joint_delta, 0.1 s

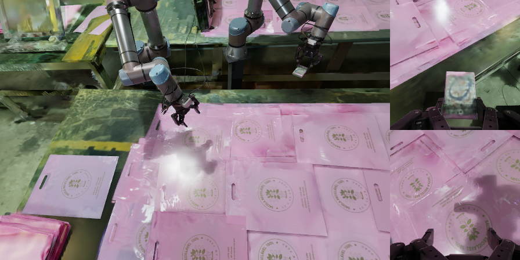R joints 91 -74 103 -131 -72 -209, 604 -99 155, 19 32 -93, 56 -81 -16, 88. L joints 120 -85 121 -130 -115 -99, 396 586 122, 27 -33 -91, -77 -63 0, 57. Camera 1285 -136 1051, -57 3 -82, 21 97 -10

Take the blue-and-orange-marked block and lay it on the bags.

R606511485496507383500 L360526466523493543460
